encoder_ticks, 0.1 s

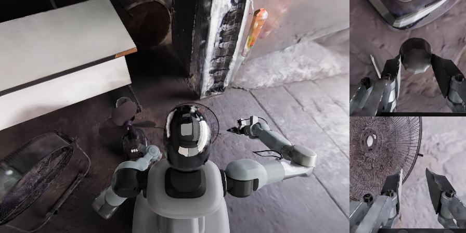R joints -16 22 -50 76 104 -29 -9, 479 -370 212, 39 40 -83, -4 -89 -45, 28. L joints 68 -62 1 -106 -93 -13 -70, 330 208 148, 32 13 -94, 85 -47 23, 35. Camera -190 41 1591, 50 -1 -87, -1 -100 0
1861,2300,1483,2908,3227,1719,1948,28,2825,1340,2061,847,989,1904,1248,35

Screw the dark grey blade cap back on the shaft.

1861,2300,1483,2908,3227,1719,1948,28,2898,1381,2078,750,1086,1841,1297,0
